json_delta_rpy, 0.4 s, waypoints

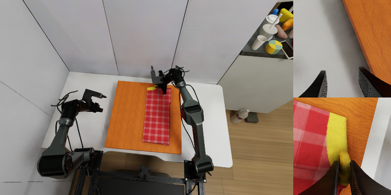R 508 -48 119, 14 41 -90, 93 26 27, 12. L 272 312 214, 46 -12 -88, -24 -97 0, 40. Camera -104 -17 1090, 47 3 -88, 10 -99 2

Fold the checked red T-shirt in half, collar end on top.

{"right": {"position": {"x": 1.2, "y": -0.1, "z": -4.8}, "rotation": {"roll": 0.0, "pitch": 0.5, "yaw": 0.0}, "grip": 0.00}, "left": {"position": {"x": 0.0, "y": 0.0, "z": 0.1}, "grip": 0.41}}
